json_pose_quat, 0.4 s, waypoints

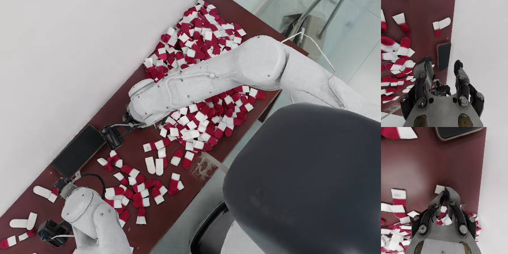R 538 -66 13, 30 14 -94, 93 -26 26, 0. L 510 198 131, 57 4 -82, 82 5 58, 48. Camera 170 105 1192, 18 -22 -96, -78 -63 0
{"right": {"position": [0.538, -0.066, 0.013], "rotation": [0.037, 0.778, 0.605, 0.164], "gripper": 0.000}, "left": {"position": [0.510, 0.198, 0.131], "rotation": [0.206, 0.653, 0.695, 0.221], "gripper": 0.048}}

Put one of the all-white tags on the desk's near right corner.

{"right": {"position": [0.525, -0.064, 0.027], "rotation": [0.016, 0.822, 0.554, 0.130], "gripper": 0.017}}
